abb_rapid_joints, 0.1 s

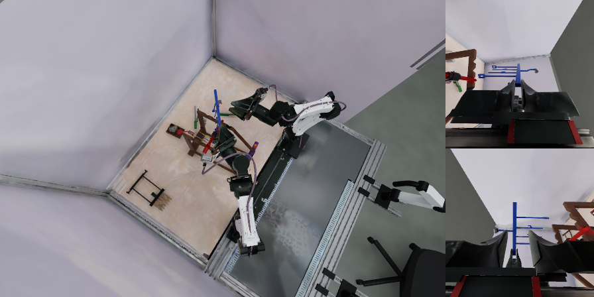R joints 49 65 66 9 44 85, 319 -95 469, 99 7 12, 11 7 -99, 49. L joints -50 71 81 -5 -28 -80, 306 32 492, 93 -36 8, -12 -11 99, 12. Camera 128 300 1298, 15 -24 -96, -84 -54 1
T_ROB_R: MoveAbsJ [48.6,65.0,66.2,9.4,44.1,84.6], vmax, fine, tool0;
T_ROB_R: g_MoveTo 48.9;
T_ROB_L: MoveAbsJ [-49.5,70.7,81.1,-5.1,-27.7,-79.7], vmax, fine, tool0;
T_ROB_L: g_MoveTo 11.9;

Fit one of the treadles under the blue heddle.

T_ROB_R: MoveAbsJ [38.5,60.0,59.8,6.1,25.0,84.2], vmax, fine, tool0;
T_ROB_R: g_MoveTo 50.3;
T_ROB_L: g_MoveTo 0.0;
